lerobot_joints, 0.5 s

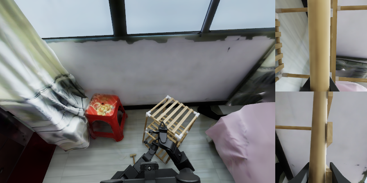R joints -26 17 25 -130 40 53 67, 453 -160 579, 98 -17 -10, 9 -2 100, 23. L joints 12 4 -48 78 98 13 16, 429 -147 295, 82 -52 -24, 18 -16 97, 16. Camera -62 58 1528, 69 -2 -73, -5 -100 -1
{"right_j1.pos": -26.0, "right_j2.pos": 16.9, "right_j3.pos": 24.7, "right_j4.pos": -130.0, "right_j5.pos": 40.0, "right_j6.pos": 52.6, "right_j7.pos": 67.3, "right_grip.pos": 23, "left_j1.pos": 12.4, "left_j2.pos": 3.9, "left_j3.pos": -48.0, "left_j4.pos": 77.7, "left_j5.pos": 97.8, "left_j6.pos": 12.9, "left_j7.pos": 15.7, "left_grip.pos": 16}

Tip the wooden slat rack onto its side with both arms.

{"right_j1.pos": -38.3, "right_j2.pos": 10.6, "right_j3.pos": 15.0, "right_j4.pos": -120.9, "right_j5.pos": 29.2, "right_j6.pos": 59.7, "right_j7.pos": 73.4, "right_grip.pos": 0, "left_j1.pos": 22.7, "left_j2.pos": 1.3, "left_j3.pos": -47.2, "left_j4.pos": 85.2, "left_j5.pos": 105.1, "left_j6.pos": 30.8, "left_j7.pos": 11.9, "left_grip.pos": 0}
